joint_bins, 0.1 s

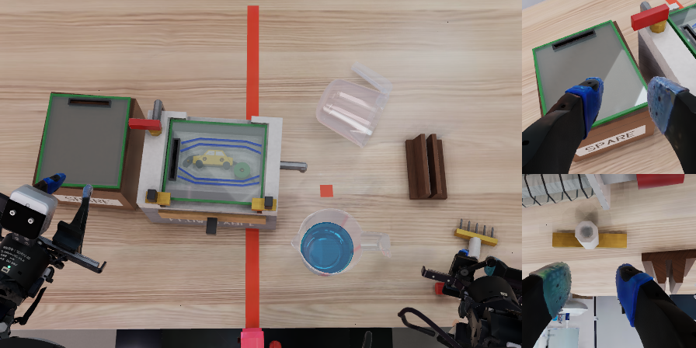R joints 1 72 -75 92 -78 23 -29, 177 -322 46, 60 -16 -78, 27 96 1, 28. L joints 40 -30 -18 111 -19 -26 1, 248 214 192, 87 -33 -37, -41 -90 -14, 30. Camera 44 -13 896, 29 0 -96, -1 -100 0

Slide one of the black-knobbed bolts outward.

128 128 128 128 128 128 128 79 125 116 133 135 117 132 150 20
